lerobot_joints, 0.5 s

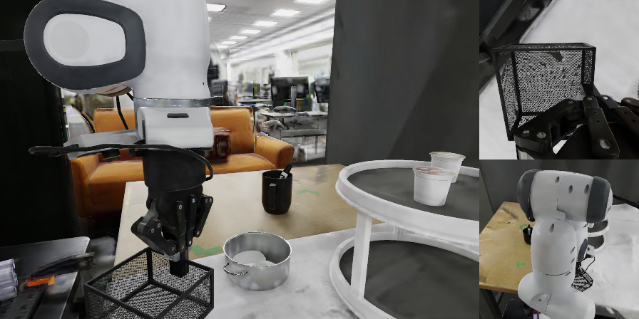R joints -18 0 13 -165 1 165 39, 345 -33 103, -1 0 -100, 72 69 -1, 3. Camera 320 -398 331, 28 93 -23, 96 -28 0
{"j1.pos": -17.6, "j2.pos": 0.5, "j3.pos": 12.6, "j4.pos": -164.7, "j5.pos": 0.5, "j6.pos": 164.9, "j7.pos": 39.4, "grip.pos": 4}

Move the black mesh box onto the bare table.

{"j1.pos": -17.7, "j2.pos": 0.5, "j3.pos": 12.7, "j4.pos": -164.8, "j5.pos": 0.6, "j6.pos": 164.9, "j7.pos": 39.4, "grip.pos": 0}
